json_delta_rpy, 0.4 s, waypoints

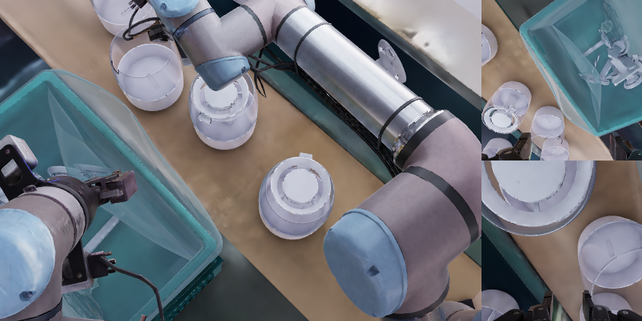R 722 149 205, 37 -1 -93, -6 100 -4, 36. L 365 331 424, 47 -1 -88, 1 100 -1, 87. Camera 148 156 1066, 30 -7 -95, -22 -98 0

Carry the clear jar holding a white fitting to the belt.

{"right": {"position": {"x": -44.0, "y": -63.9, "z": 14.4}, "rotation": {"roll": -17.7, "pitch": -13.2, "yaw": 27.9}}}
